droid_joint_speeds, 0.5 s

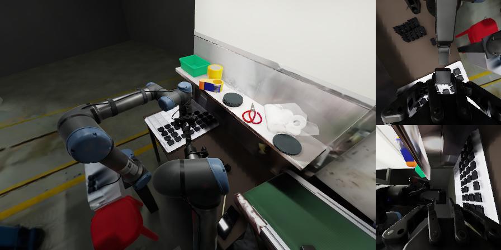R joints -29 -123 -126 69 96 89, 396 211 255, 38 92 0, 0 0 -100, 39. L joints -77 -78 -109 -85 88 125, 415 257 266, -2 -4 -100, -92 38 0, 44. Camera 74 -312 972, 37 59 -71, 85 -53 0

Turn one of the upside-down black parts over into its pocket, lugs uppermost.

[0.01, -0.04, 0.12, -0.08, -0.01, 0.00, 0.59, 0.00, 0.00, 0.00, 0.00, 0.00, 0.00, 0.96]
